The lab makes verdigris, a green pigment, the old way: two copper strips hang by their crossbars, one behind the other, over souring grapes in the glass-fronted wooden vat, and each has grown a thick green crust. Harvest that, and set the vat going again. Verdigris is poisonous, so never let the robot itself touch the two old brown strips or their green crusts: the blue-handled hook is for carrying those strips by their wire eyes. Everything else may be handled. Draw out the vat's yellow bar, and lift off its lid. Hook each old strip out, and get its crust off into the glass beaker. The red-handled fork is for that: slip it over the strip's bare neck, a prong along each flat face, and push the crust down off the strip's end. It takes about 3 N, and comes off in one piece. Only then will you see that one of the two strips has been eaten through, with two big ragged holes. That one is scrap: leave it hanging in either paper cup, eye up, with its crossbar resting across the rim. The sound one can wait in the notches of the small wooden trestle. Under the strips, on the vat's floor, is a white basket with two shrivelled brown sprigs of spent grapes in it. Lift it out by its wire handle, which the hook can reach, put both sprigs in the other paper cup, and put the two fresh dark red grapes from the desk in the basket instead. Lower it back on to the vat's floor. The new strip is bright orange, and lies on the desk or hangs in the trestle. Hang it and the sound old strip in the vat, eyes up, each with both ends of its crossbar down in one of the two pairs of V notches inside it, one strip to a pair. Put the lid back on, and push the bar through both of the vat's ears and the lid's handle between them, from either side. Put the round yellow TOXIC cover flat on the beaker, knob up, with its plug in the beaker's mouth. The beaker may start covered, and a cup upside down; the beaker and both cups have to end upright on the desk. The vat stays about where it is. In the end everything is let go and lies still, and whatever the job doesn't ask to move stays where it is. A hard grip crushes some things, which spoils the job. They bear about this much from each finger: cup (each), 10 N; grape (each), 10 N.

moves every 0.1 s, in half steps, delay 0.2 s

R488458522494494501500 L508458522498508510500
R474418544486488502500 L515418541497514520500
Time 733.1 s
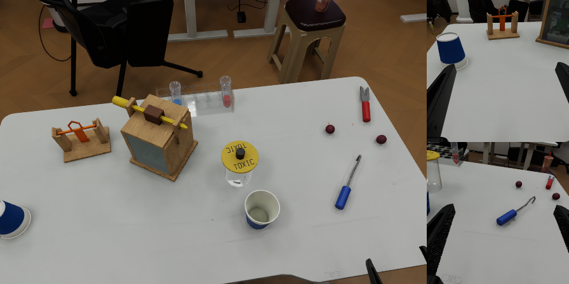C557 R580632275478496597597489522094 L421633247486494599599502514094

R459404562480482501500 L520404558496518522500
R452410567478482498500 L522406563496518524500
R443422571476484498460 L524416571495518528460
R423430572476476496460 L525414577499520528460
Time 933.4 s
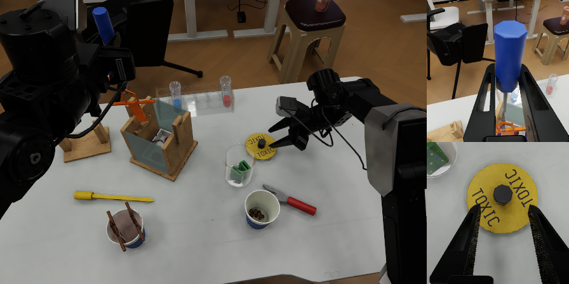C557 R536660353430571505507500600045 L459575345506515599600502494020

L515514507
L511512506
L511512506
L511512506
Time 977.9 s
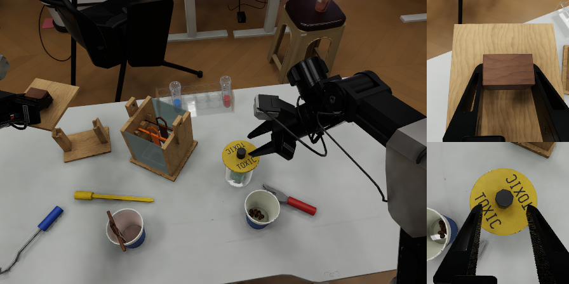C557 R519634330429570501501500600042 L408616349519554582597501476040

L577470491504510501490
L556476493502508500490
L551484497502506500490
L560488496502506500490
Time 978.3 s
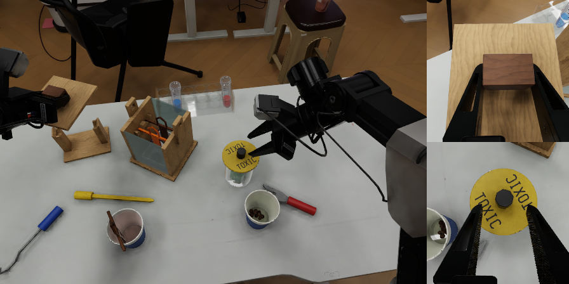C557 R519634330429570501501500600042 L420612347523554581596501472040

L578486495502508500490
L558488496502506500490
L555492499502506500490
L563500501500506500490
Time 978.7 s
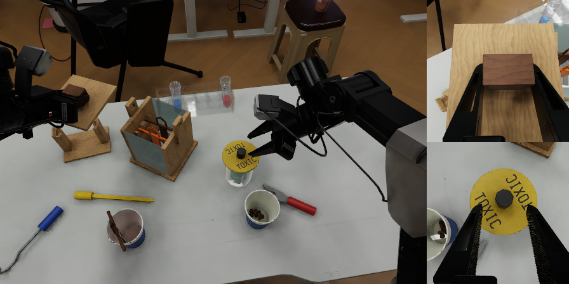C557 R519634330429570501501500600042 L432611346526554580595501468040

L579502501500510500490
L559500502502508498490
L552504505502506498490
L560512506500504500490
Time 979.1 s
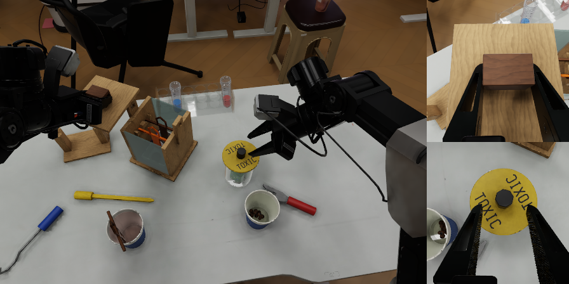C557 R519634330429570501501500600042 L444612346530555578593501464040

L572518506500506500490
L556510505502508500490
L541512507
L533512508500502500490
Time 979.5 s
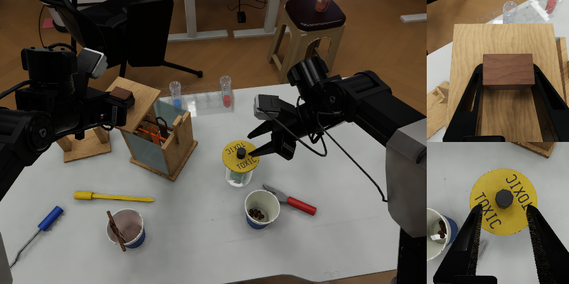C557 R519634330429570501501500600042 L455615347533555577592500461040

L535512508
L531510507500504498490
L523504506
L519500505
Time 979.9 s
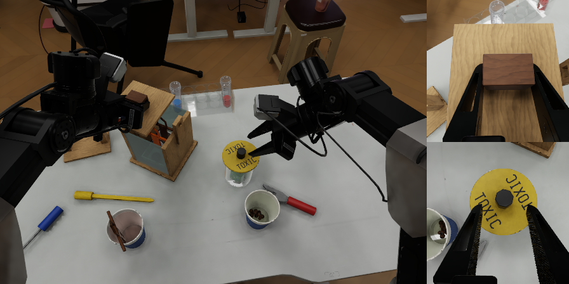C557 R519634330429570501501500600042 L460619348533556576591500460040

L517498505
L515500505
L515502505502502500490
L515502505
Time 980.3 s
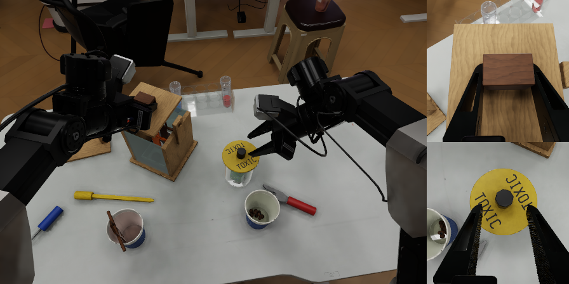C557 R519634330429570501501500600042 L463620349534556576591500459040

L511500504
L506496503
L502494502
L502494502
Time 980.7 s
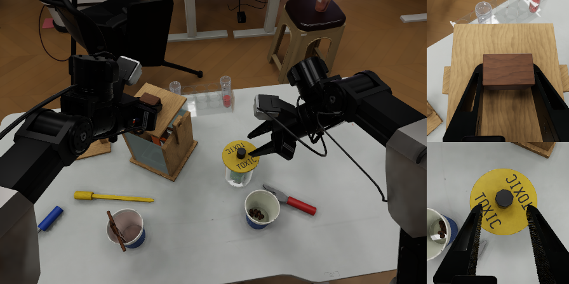C557 R519634330429570501501500600042 L465621349535556575591500458040

L500494502
L500494502
L502496500
hold
hold
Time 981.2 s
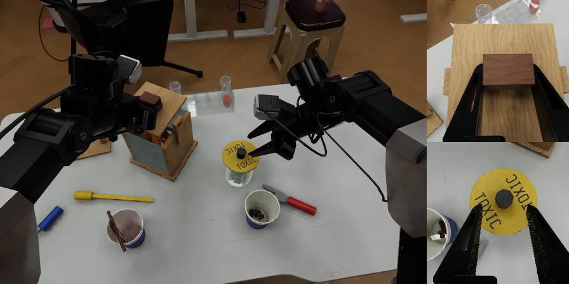C557 R519634330429570501501500600042 L465620350535555576591500458040

hold
hold
L500504500
L500510500
L498514500
